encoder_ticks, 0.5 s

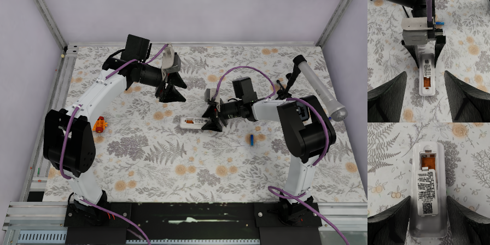R joints 20 111 56 3 -58 -43, 330 -47 46, 3 91 -42, 100 -6 -6, 46. L joints -20 101 86 -34 65 46, 337 27 230, -5 -94 -34, -100 5 2, 49. Camera -184 21 976, 48 1 -88, 0 -100 -1
2273,3312,2685,2085,1392,1564,46,1816,3200,3021,1656,2782,2569,49

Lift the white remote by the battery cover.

2276,3358,2662,2176,1401,1559,32,1816,3200,3021,1656,2781,2569,50
